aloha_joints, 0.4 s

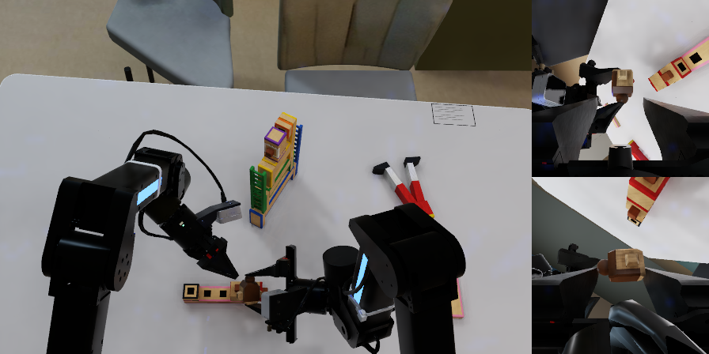R joints 18 132 32 65 -52 -69, 292 -4 128, 24 91 -33, -84 2 -54, 53. L joints -14 141 97 -71 48 50, 319 40 159, -47 -63 -62, 54 35 -76, 54. Camera 6 -11 1023, 50 -2 -86, -4 -100 1
[-0.243, 2.457, 1.693, -1.238, 0.839, 0.866, 0.64, 0.317, 2.308, 0.557, 1.128, -0.908, -1.209, 0.63]

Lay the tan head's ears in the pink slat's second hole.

[-0.247, 2.454, 1.694, -1.229, 0.853, 0.863, 0.66, 0.323, 2.286, 0.559, 1.151, -0.886, -1.204, 0.15]
